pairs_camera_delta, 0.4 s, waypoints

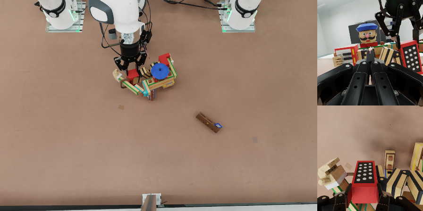R -119 -153 947, -3 58 81, 92 -29 25, 45. L -66 -274 996, 36 78 -51, -91 41 -2, 1. Camera 1050, 2 -32 -95

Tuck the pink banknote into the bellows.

R: position x=+1 y=+1 z=+0 grip=-41 | L: position x=-10 y=+21 z=+5 rotation rx=+0.5 ry=+2.6 rz=-0.5 grip=-1
